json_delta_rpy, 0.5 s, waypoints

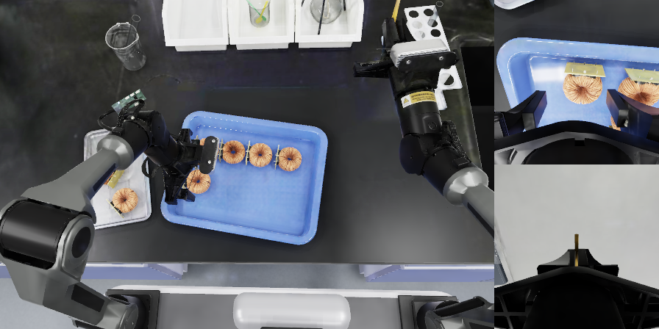R 453 -196 317, 99 12 7, -12 99 1, 4. L 282 183 55, -7 -19 -98, 99 -10 -5, 74. Camera 2 4 856, 36 7 -93, 2 -100 -7

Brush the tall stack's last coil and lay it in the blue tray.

{"right": {"position": {"x": -1.1, "y": 10.0, "z": -7.2}, "rotation": {"roll": 1.3, "pitch": 0.6, "yaw": 1.3}, "grip": 0.00}, "left": {"position": {"x": -0.1, "y": 39.1, "z": 22.3}, "rotation": {"roll": -0.9, "pitch": -2.6, "yaw": 22.3}, "grip": 0.87}}
